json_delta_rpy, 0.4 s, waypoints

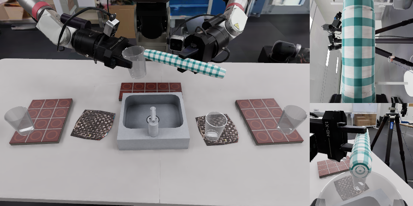R 257 -43 254, 36 93 -11, 93 -36 0, 66. L 313 104 281, 75 -66 0, -1 -2 -100, 32. Camera 811 32 600, -72 -1 -69, -2 100 0

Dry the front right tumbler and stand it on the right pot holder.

{"right": {"position": {"x": 3.2, "y": 8.3, "z": 12.3}, "rotation": {"roll": 0.1, "pitch": 0.1, "yaw": -0.3}, "grip": 0.29}, "left": {"position": {"x": -3.2, "y": -6.1, "z": -15.9}, "rotation": {"roll": 3.8, "pitch": -2.3, "yaw": 1.3}, "grip": 0.00}}
